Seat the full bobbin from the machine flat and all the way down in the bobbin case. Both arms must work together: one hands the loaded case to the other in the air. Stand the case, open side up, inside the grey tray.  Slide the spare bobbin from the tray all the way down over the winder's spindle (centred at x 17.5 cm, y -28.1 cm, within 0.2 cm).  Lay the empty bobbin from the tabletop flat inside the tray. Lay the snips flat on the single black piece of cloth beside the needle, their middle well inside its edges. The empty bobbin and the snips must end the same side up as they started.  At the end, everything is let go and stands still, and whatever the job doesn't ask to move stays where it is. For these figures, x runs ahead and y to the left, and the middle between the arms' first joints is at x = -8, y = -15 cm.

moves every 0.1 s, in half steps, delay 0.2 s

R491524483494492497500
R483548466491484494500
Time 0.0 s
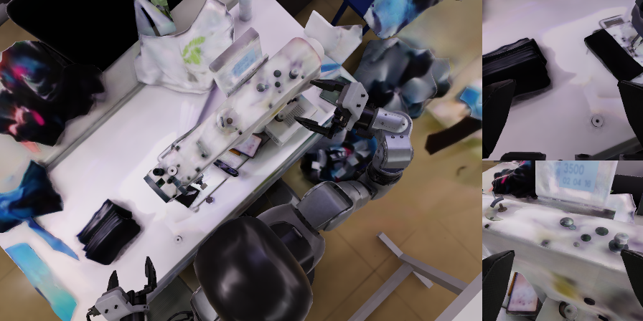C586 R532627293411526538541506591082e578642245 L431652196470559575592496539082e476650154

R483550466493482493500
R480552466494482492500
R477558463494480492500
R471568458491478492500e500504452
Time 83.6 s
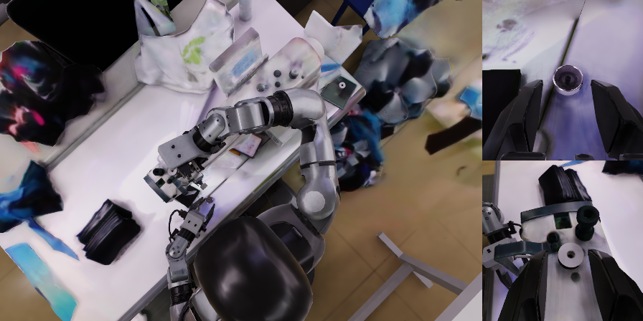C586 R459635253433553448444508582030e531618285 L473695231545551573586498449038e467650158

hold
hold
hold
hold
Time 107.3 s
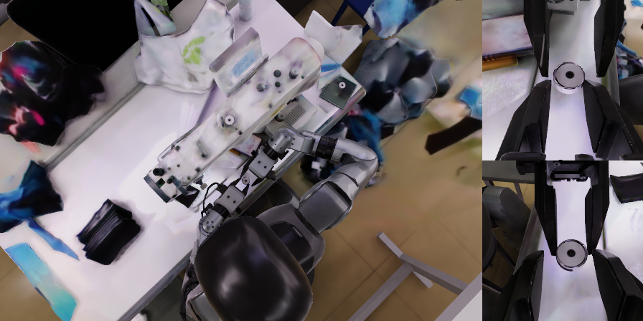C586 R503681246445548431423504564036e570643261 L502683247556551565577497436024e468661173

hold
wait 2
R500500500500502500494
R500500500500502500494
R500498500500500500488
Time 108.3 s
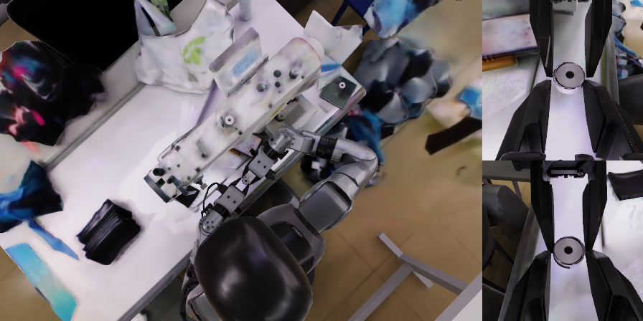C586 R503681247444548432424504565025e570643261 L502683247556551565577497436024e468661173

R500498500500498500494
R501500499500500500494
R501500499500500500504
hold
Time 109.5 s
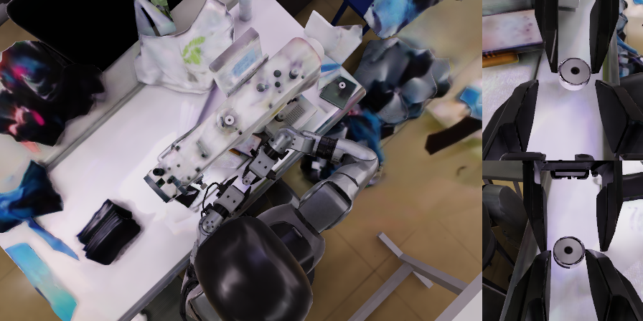C586 R503681246445548432424504564025e570643261 L502684247555553565577497437045e468661173

hold
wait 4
R523494517500510500500
R546486534500520500500
R557476539500534503500
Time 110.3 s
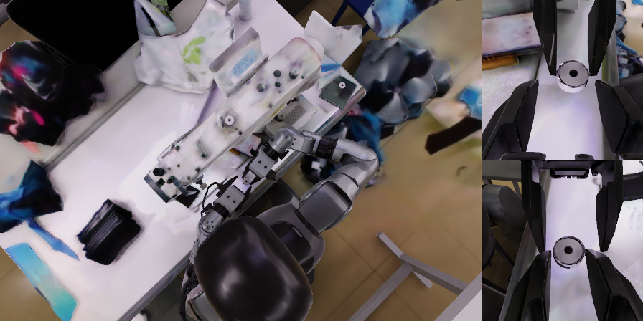C586 R504681247444548432424504565025e571642260 L502683247556552565577497436045e468661173

R551468539501542507500
R546466536503546508500
R541466538504544510500
R541472541506546508500
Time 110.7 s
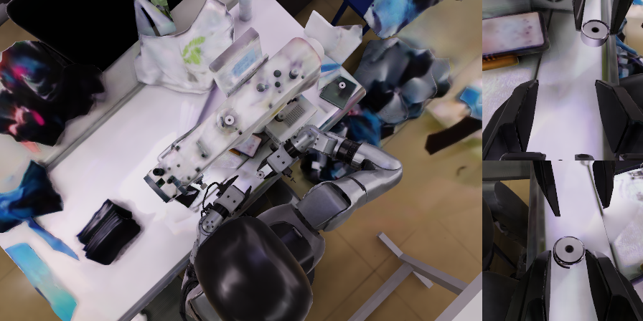C586 R515679252433550445439506579025e579633254 L502683247556552565577497436045e468661173

R544478541506546506500
R550488546504548504500
R553494549504548504500
R556502555503548503500
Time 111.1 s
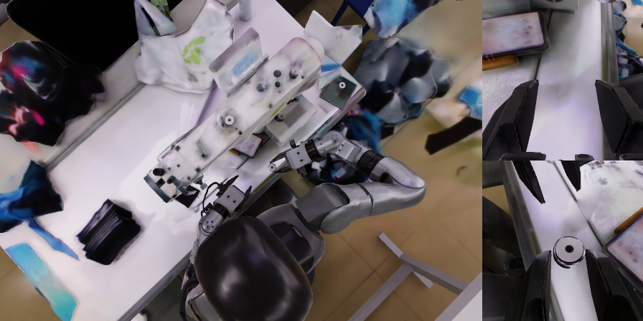C586 R523676258420549466463503593025e585626245 L502683247556552565577497436045e468661173

R561508555503548500500
R564512558501550499500
R568516559500550500500
R570518560500550500500
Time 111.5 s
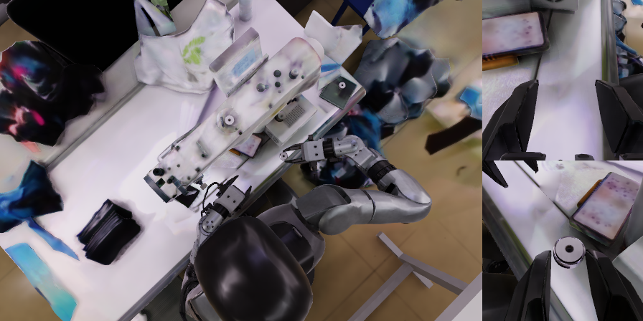C586 R532676266413548491490501599025e586625238 L502683247556552565577497436045e468661173

R571520562499548499500
R551514539499532499500
R553512541499534499500
R560514545499540499500
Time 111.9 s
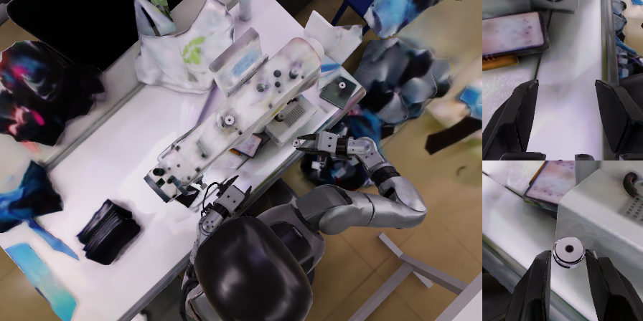C586 R541679277413548515517500599025e585628235 L502683247556552565577497436045e468661173

R551512536499532499500
R557512542497536497500
R564512546496540499500
R554510536496534499500
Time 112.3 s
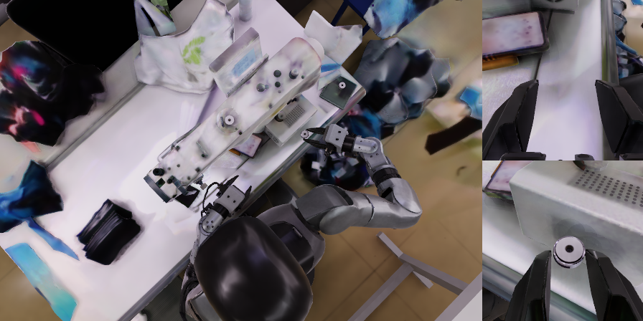C586 R547681283416547528532501595025e585630234 L502683247556552565577497436045e468661173

R558508538497536497500
R564508546499542499500
R578508557499550499500
R581508557497552500500
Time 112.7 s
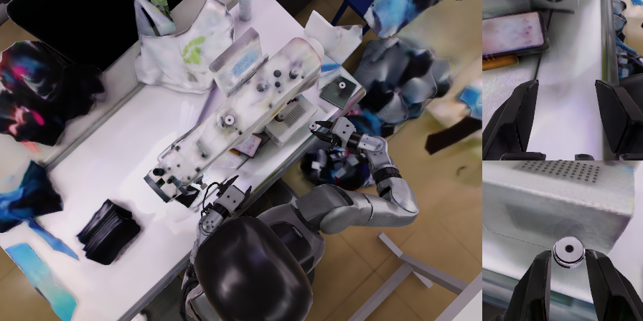C586 R555682291424548544551502586025e584632235 L502683247556552565577497436045e468661173

R582506556496552499500
R580506553497550500500
R561504535497536497500
R555504529499532499500
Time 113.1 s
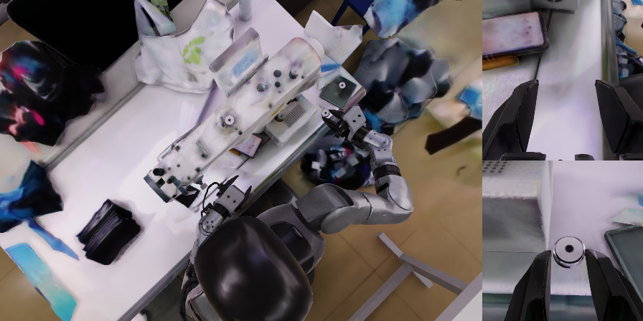C586 R566684301438547563572503569025e583634236 L502683247556552565577497436045e468661173

R551504525497528497500
R551502525499528499500
R547502518497524497500
R537500514499518499500
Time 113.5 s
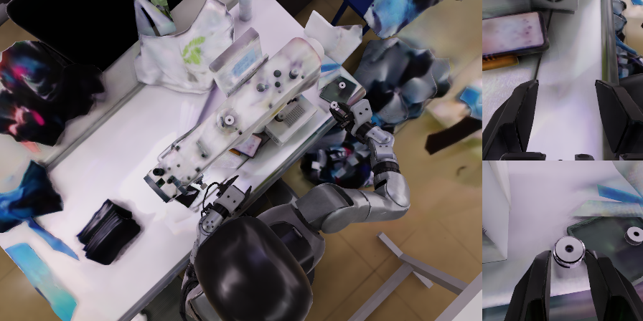C586 R572684307448547571582504557025e583635238 L502683247556552565577497436045e468661173

R533504510500516497500
R531504508500514497500
R530504507500512497500
R528506505499512499500
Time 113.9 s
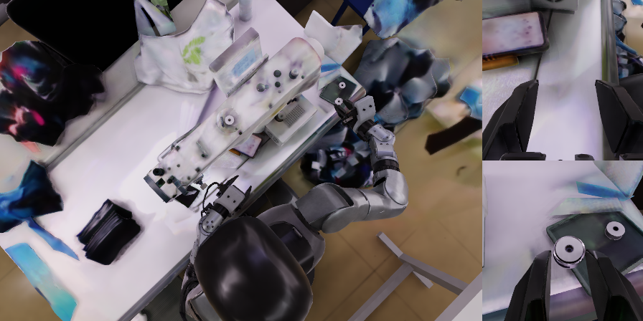C586 R576685310455548576587504549025e582636239 L502683247556552565577497436045e468661173

R528504505499512499500
R528506505499512499500
R528504503497510497500
R524502501499508496500
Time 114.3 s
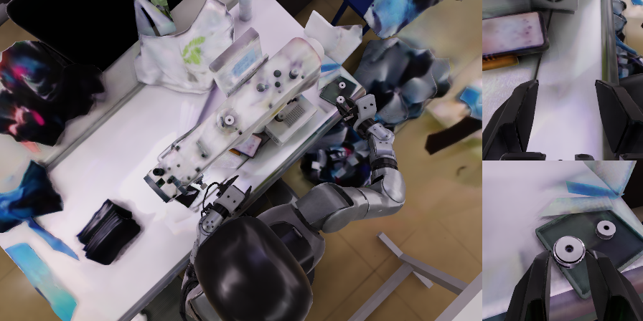C586 R578686312459548578589504545025e582637240 L502683247556552565577497436045e468661173

R520500497499506496500
R517498497
R516498496
R516500496
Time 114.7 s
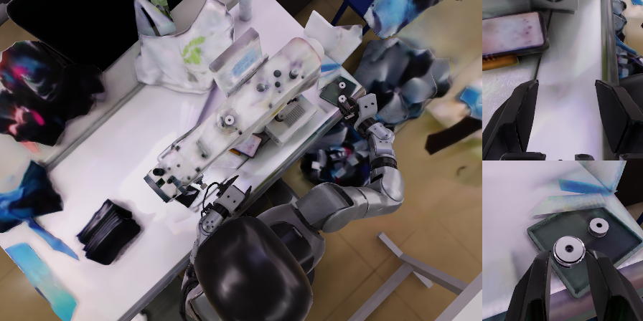C586 R579687313462548579591504542025e581638241 L502683247556552565577497436045e468661173

R511498497
R510498499
R503498500
hold
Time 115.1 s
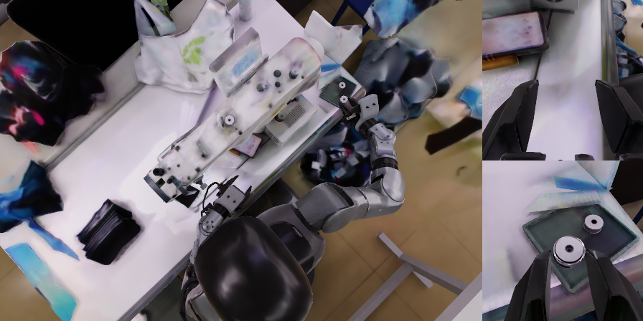C586 R581687312463549579591503541025e581638241 L502683247556552565577497436045e468661173

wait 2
R496508513
R490516524
R492526526
R496532516
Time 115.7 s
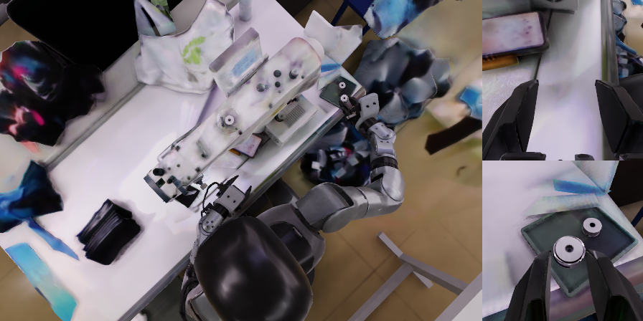C586 R581687314463548580592503540025e581638242 L502683247556552565577497436045e468661173

R500534506
R501532499
R501528493
R501524490
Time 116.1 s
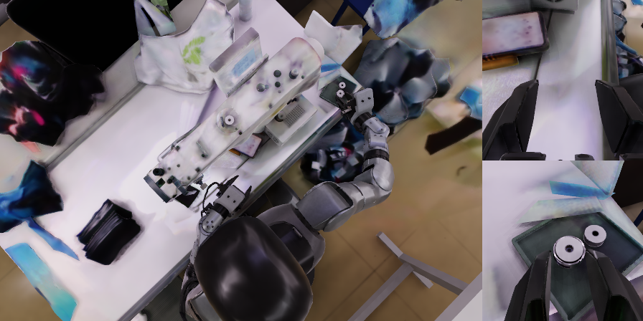C586 R579691318464547580592504539025e577642247 L502683247556552565577497436045e468661173

R500516492
R497510494
R496508496497498500514
R493508496497498500509
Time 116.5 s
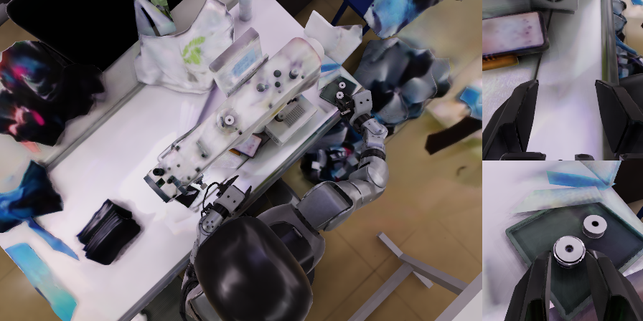C586 R580693318464548580592503539025e576644249 L502683247556552565577497436045e468661173

R493508496
R496506496
R497504497
R500504497
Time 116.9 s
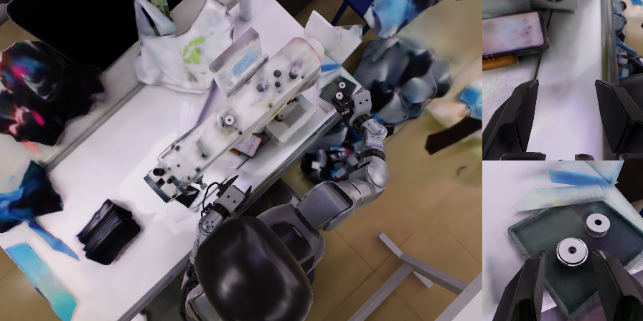C586 R580694318464548580592503540034e576644249 L502683247556552565577497436045e468661173

R503492494
R504480490
R506456483
R507434484
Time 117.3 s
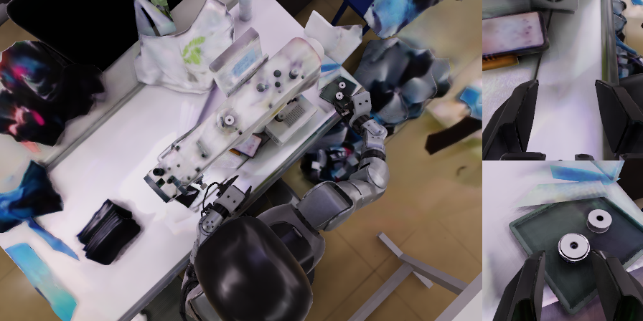C586 R580694316464550579591503540034e577643247 L502683247556552565577497436045e468661173

R499444496506500506500
R493468507506500506500
R496484513506500503500
R501490507
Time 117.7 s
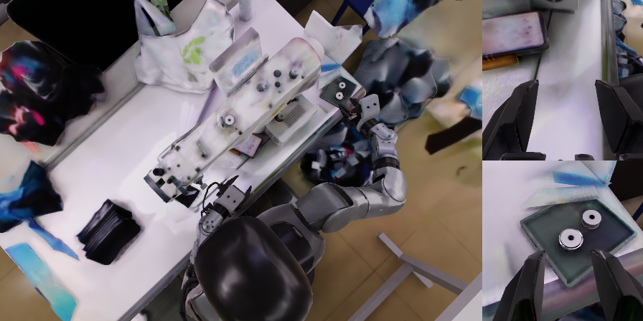C586 R581687312463551578591503541034e582637241 L502683247556552565577497436045e468661173

R501490507
R503490506
R503492506
R503496503
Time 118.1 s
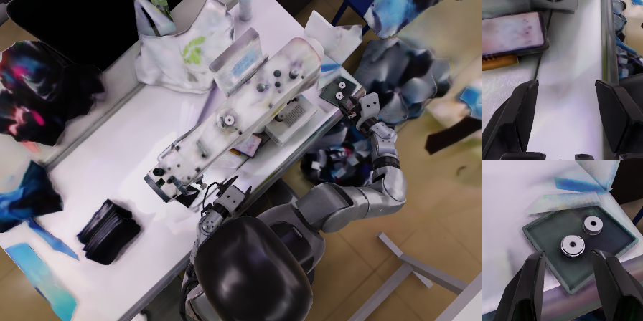C586 R581686313463550578591504541034e582637241 L502683247556552565577497436045e468661173

hold
hold
hold
hold
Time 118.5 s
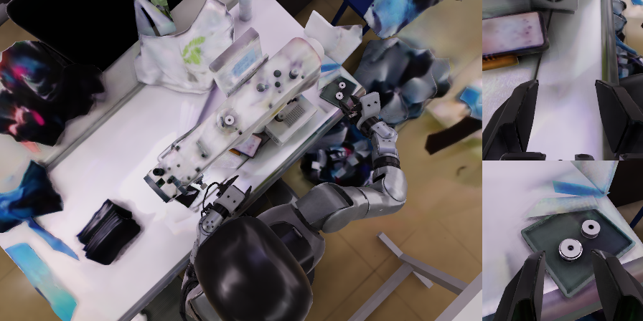C586 R581685313463549579591503541034e582637241 L502683247556552565577497436045e468661173

hold
hold
hold
hold
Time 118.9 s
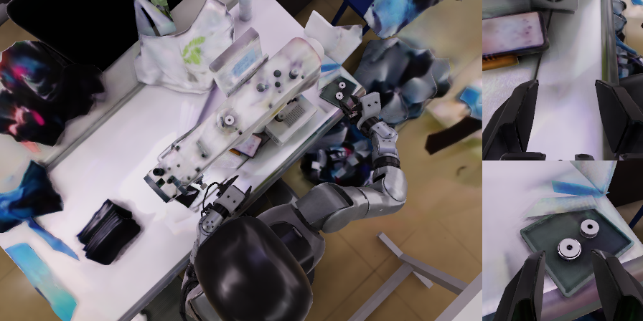C586 R581685313463549579591503540034e582637241 L502683247556552565577497436045e468661173

hold
hold
hold
hold
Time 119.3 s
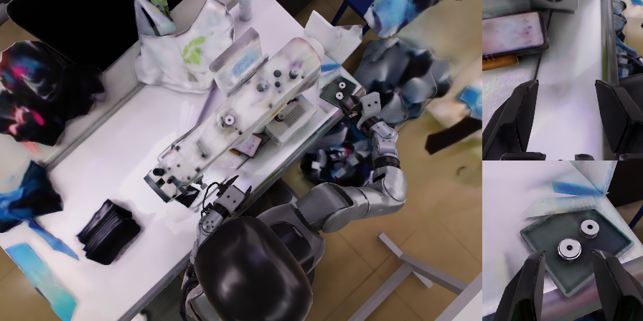C586 R581685313463549579591503540034e582637241 L502683247556552565577497436045e468661173

hold
hold
hold
hold
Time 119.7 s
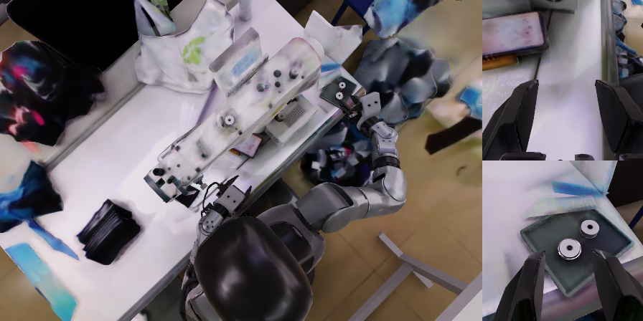C586 R581685313463549579591503540034e582637241 L502683247556552565577497436045e468661173

done
